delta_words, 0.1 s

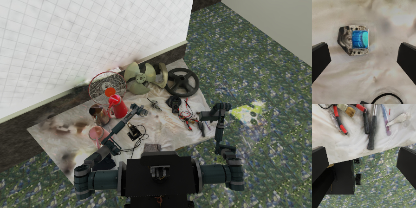R 406 1262 540, -2 100 3, 100 1 3, 80. L -142 1411 703, 15 95 29, 90 -1 -43, 79. Camera 1506, -1 87 49, 100 1 0

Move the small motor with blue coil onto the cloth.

R right 0 tipaway 0 L down 7 away 6 tipaway 1 cw 2 open 1
